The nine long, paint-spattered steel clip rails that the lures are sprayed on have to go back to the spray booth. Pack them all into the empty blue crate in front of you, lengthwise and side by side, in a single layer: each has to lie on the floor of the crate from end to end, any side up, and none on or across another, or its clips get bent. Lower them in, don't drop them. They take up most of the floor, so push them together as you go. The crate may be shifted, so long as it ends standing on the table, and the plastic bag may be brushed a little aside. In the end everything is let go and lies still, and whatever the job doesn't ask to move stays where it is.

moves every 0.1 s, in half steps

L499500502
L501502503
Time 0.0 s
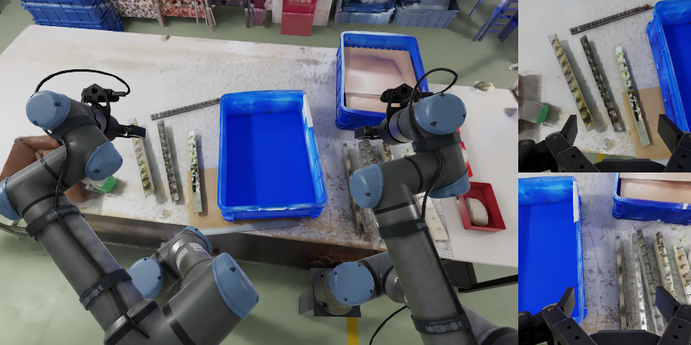C559 R580668376502587549600500497088 L396672383503588547600499495088

L500502504
L500504506500502500500
L501512522497508503500
L505520539496514505500
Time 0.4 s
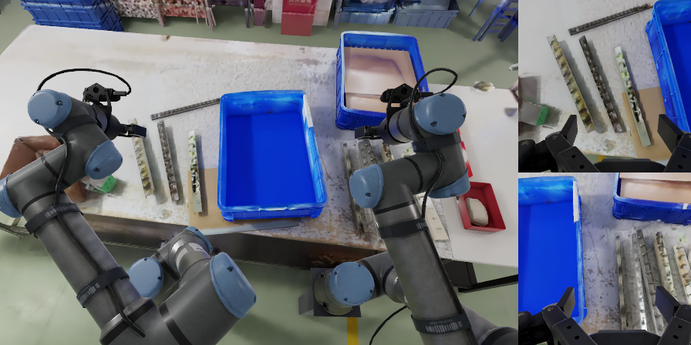C559 R580668376502587549600500497088 L397673386504588547600500492088

L508540577491524507494
L511550602490530509494
L513564627487538510490
L515564630486540512500
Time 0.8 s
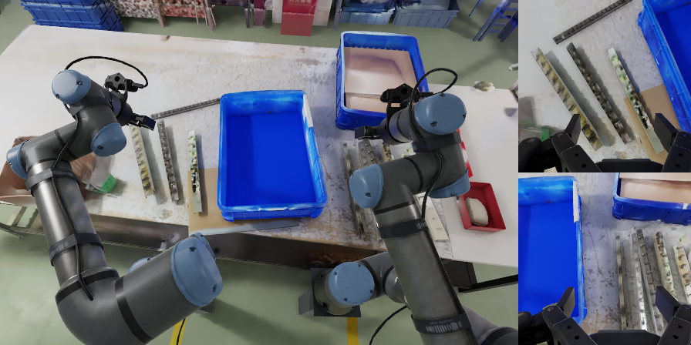C559 R580668376502587549600500497088 L399682404508592539596504473080

L513566634486542512492
L514566632486542512500
L514568632486540512492
L516568633486540512500
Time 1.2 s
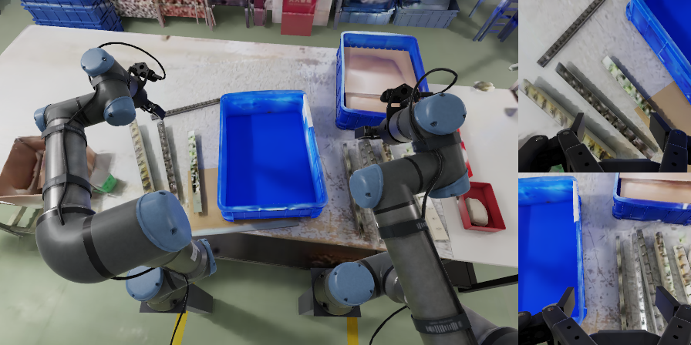C559 R580668376502587549600500497088 L401694427510595529586507449072

L515568634486540512492
L513568634485542511500
L514570632485542511492
L514570632485542511495
